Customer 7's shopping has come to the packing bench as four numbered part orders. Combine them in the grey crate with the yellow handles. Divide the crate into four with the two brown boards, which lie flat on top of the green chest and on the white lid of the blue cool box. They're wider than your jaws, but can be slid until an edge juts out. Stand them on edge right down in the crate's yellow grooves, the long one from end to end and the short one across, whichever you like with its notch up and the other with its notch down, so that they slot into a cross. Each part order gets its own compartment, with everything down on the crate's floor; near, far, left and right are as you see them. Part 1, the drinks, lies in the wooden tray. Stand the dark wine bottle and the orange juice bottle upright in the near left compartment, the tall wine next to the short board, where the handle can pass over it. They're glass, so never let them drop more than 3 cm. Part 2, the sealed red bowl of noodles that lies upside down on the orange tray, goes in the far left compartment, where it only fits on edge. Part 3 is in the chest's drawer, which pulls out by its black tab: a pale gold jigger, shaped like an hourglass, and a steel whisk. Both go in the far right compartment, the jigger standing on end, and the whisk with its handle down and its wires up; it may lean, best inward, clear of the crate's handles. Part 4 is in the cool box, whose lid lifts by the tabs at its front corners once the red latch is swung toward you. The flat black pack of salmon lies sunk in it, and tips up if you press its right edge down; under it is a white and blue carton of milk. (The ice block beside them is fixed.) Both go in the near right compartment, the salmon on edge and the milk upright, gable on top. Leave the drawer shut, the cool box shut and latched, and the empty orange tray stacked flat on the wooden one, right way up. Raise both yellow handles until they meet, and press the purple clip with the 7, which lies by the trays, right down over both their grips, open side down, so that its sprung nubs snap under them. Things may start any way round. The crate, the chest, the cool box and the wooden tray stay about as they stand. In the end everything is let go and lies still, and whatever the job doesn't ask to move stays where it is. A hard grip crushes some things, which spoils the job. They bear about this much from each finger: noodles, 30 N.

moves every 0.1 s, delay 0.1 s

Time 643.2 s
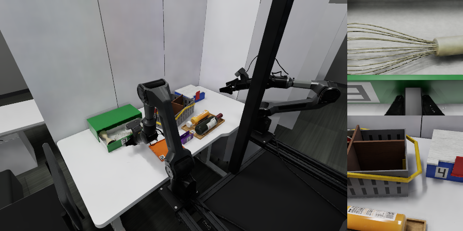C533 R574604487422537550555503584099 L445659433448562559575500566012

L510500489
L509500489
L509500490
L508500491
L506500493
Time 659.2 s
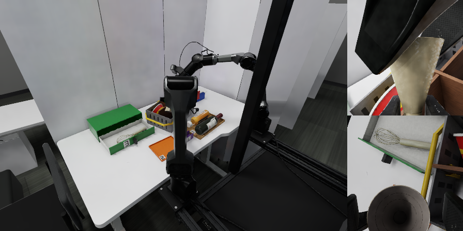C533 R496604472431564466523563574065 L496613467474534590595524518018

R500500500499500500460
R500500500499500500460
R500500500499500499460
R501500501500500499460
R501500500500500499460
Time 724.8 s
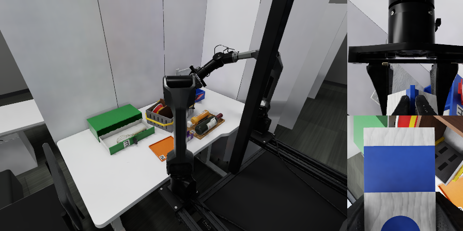C533 R521601489421559483562574472046 L526591476537502593563573473004

R500500499500500500520
R500500499500500501517
R502502501 L501495499
R502503502 L501494499503500501497
R502503502 L501494499503500501497
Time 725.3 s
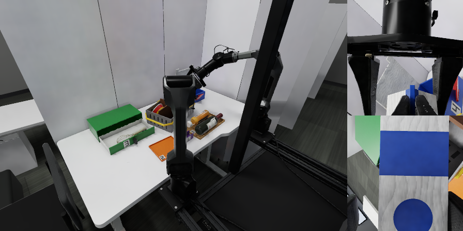C533 R520600488421558482561574472065 L526593477536505593564571471004

R502503501 L501495499
R502503501 L501495499
R502503501 L501494499
R513494504 L501494499
R525486507501500498500 L501495499
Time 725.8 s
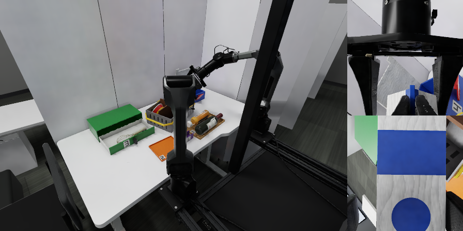C533 R521600488421558482561574472065 L526593476537505593563572472004

R534479508 L501496499
R527485505 L501497499
R525493502506499497500 L489491507499495500497
R525498501512499497500 L477485515498489500497
R525501500515499496500 L472484519497486500497
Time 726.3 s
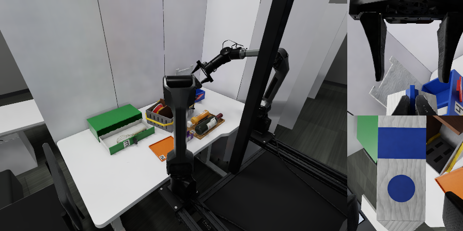C533 R531594490421559484561575475065 L525592477535504594564572473004

R525504500518498496500 L465482519495483499497
R524507501520498496500 L461482518493481498497
R518507502517498497500 L467485514493484498497
R519508503519498497500 L466486513490484495497
R521508502522497497500 L464486513488484493497
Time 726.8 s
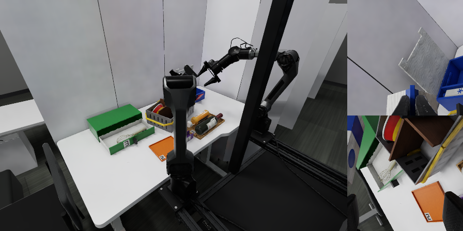C533 R541595488424565495565576493065 L512586484514510599570569484004

R524508502525497496500 L465488513485484491497
R525508503526496496500 L469491512484485488497
R524507504526496496500 L477499511482488486497
R523507504527495497500 L483506512481491485497
R522506504527495497500 L493515513479495484497
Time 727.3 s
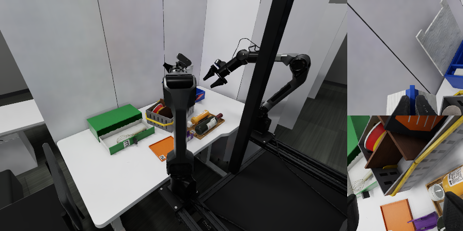C533 R551598487427567511568571520065 L503580489498527596582556487004

R522505505527495497500 L501519512478499484497
R521504505526495497500 L510518510479502483497
R520503505526495497500 L515517508479505483497
R519503504527494498500 L521515507481508484497
R518502504527494498500 L526513506482510484497
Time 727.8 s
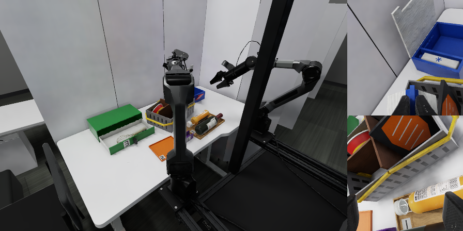C533 R561601487427563527567557547065 L506584493507550586592530475004

R517501504527494498500 L530513507483513485497
R516500503527494498500 L532514509484514486497
R514501503525494498500 L527522516487512489497
R511501503524494498500 L520528521490510493497
R508500503519495498500 L513527519493507496497
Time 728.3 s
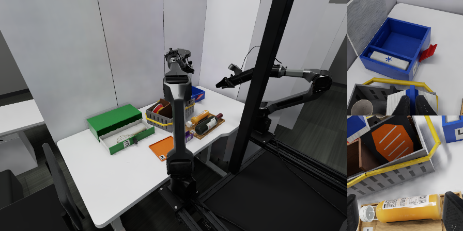C533 R569603487426554540563536569065 L518588499530561573590506458004

R505498502516496499500 L508527517494505497497
R504497502513496499500 L505524514496503498497
R503497501512497500500 L504521513496502499497
R502497502511497500500 L503519510497502499497
R501497502509498501500 L503515508497502499497
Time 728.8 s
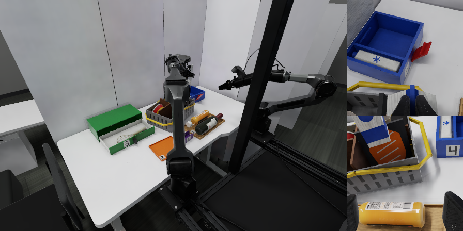C533 R572604487425548545560521577065 L521598507535563569589501454004

R500496502508498501500 L504513506497502499497
R500495501507498501500 L504511505497502499497
R500495501506498500500 L504510502497502499497
R502496501510497500500 L504507500497502500497
R503498500514496500500 L503505498497502500497
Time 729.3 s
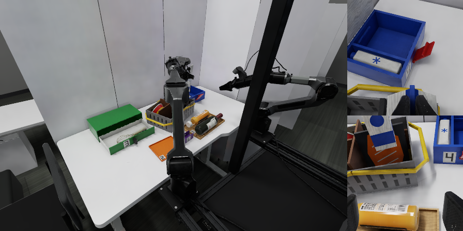C533 R573604486424545547558516580065 L521601510536563569588500453004

R505499499517495500500 L503504497497502500497
R502497500513497500500 L502504497497502500497
R500496501508498500500 L502505497497502500497
R498495502504499501500 L502505497
R498495501503500501500 L501503498
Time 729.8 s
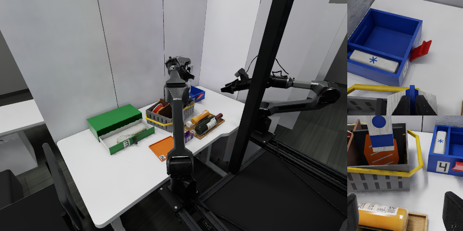C533 R575605486422540549555504584065 L522602510537564567587500452004

R498495501
R498495501
R498496501
R499497501
hold
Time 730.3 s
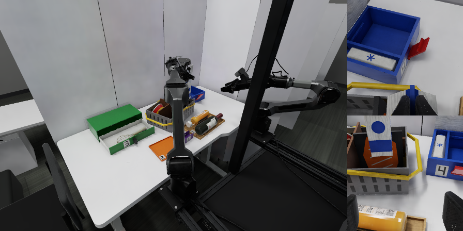C533 R574604486422538550554502584065 L522602509538565566587499451004

hold
hold
hold
L500512500
L500524500
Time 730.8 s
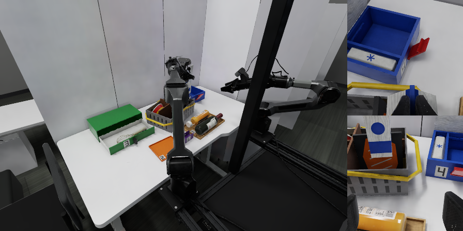C533 R574604486422538550555502584065 L522603509538565566587499451004

L501536501
L501538501
L501523502503499500497
L501522502503499500497
L501522502503499500497
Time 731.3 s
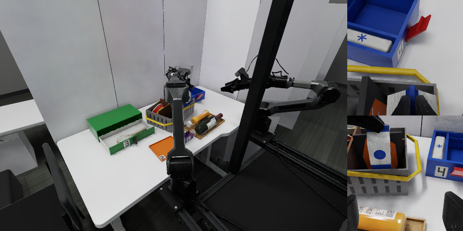C533 R574604486422538550555502584065 L522618508538567564587498451004

L502522501503499500497
L502522500
L502521500
L501519500
L501518500
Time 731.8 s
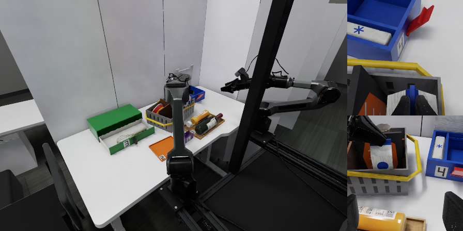C533 R574604486422538550555502584065 L523626508538565566588499452004

L500512500
L500511500
L501510500
L501512499
L501513499
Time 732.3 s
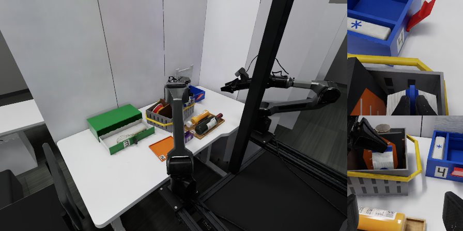C533 R574603486422538550555502584065 L523630509538564567588499452004

L501513499
L501511499
L501507499
L500505499
L500505498
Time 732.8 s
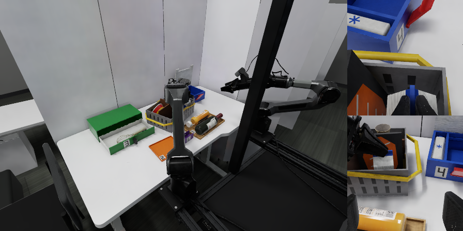C533 R574603486422538550555502584065 L523633509538564567588499452004

L500505498
L500505498
L500505498
L500504498
L501504498
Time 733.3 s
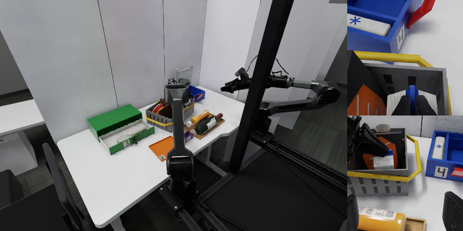C533 R574603486422538550555502584065 L523633509537563568588499452004

L501504498
L500504499
L500503499
L500503499
L500503499
L500503499
L500503499
L500503499
L500502499
L500502499
L500502499
L500502499
L500502499
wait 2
L500501500499500500522
L500501500499500500522
L500501500500500500516
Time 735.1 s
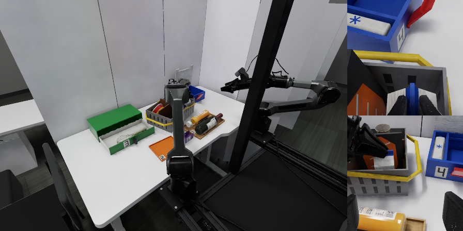C533 R574603486422538550555502584065 L523634508537564567588499452016

L500495501
L500494501
L500495501
L500495501
L500495501
L500495501
L491479489
L482463476
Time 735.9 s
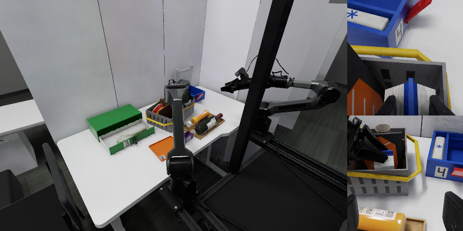C533 R574603486422538550555502584065 L523634508537565566588499452024

L468455473503500504500
L456456476504500507500
L452473480502501510500
L452489481499501511500
L455499481497502511500
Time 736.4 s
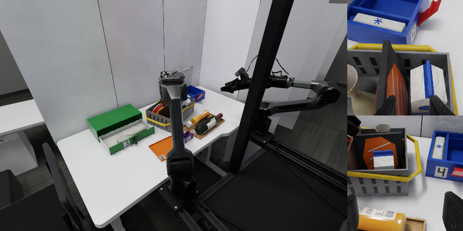C533 R574603486422538550555502584065 L510619499534564568588504452024

L457504480496502511500
L458504479496502511500
L458504478496502511500
L458505477496502510500
L458505476495502510500
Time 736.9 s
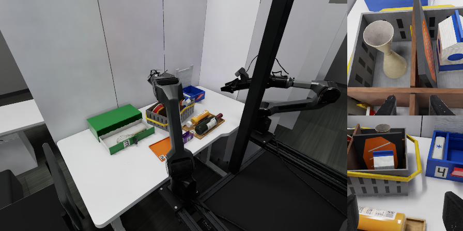C533 R574603486422538550555502584065 L494620490528572564585512449024

L459506475494502510500
L460507474494502510500
L461507473493502509500
L461508472493502509500
L462508470492501508500
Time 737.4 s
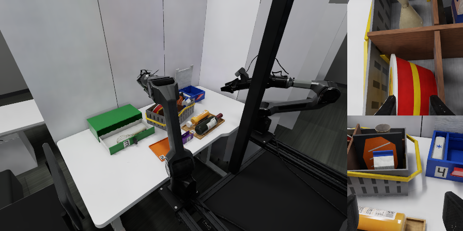C533 R574603486422538550555502584065 L478623480521579557582517446024

L463509469492501508500
L464510468491502508500
L465510467491502507500
L467511465490502506500
L467511464490501506500
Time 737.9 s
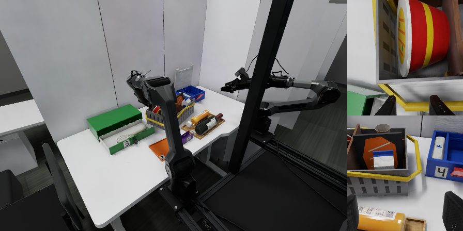C533 R574603486422538550555502584065 L465626468515586548580517443024

L469511463490501505500
L470511463490501505500
L472510464490501504500
L479507473492501503500
L483506477493501503500
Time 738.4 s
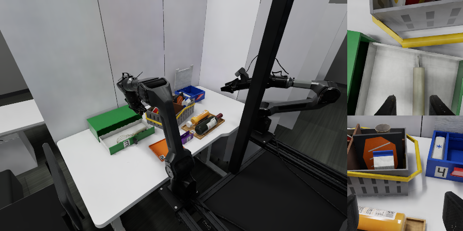C533 R574603486422538550555502584065 L454630454512592537579514440024

L486505479494501502500
L486505480495501502500
L487505481495501502500
L489504484496501502500
L491503486496501502500
